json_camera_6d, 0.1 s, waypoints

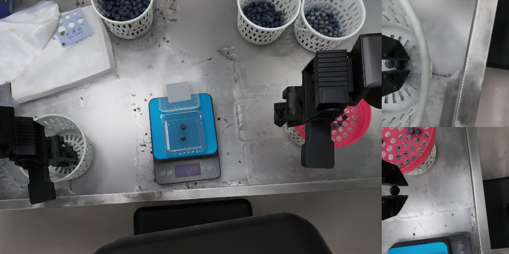R 219 -15 731, 1 21 98, -100 -5 2, 14. L -343 96 897, 4 27 96, -97 24 -3, 15. Camera 919, 0 -22 -98
{"right": {"position": [0.219, -0.015, 0.731], "rotation": [-0.056, 0.977, -0.206, -0.998, -0.053, 0.020], "gripper": 0.014}, "left": {"position": [-0.343, 0.096, 0.897], "rotation": [0.243, 0.931, -0.271, -0.969, 0.244, -0.031], "gripper": 0.015}}

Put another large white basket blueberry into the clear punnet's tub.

{"right": {"position": [0.128, -0.011, 0.746], "rotation": [-0.321, 0.924, -0.207, -0.947, -0.314, 0.065], "gripper": 0.013}, "left": {"position": [-0.344, 0.090, 0.868], "rotation": [0.237, 0.931, -0.278, -0.971, 0.239, -0.027], "gripper": 0.014}}
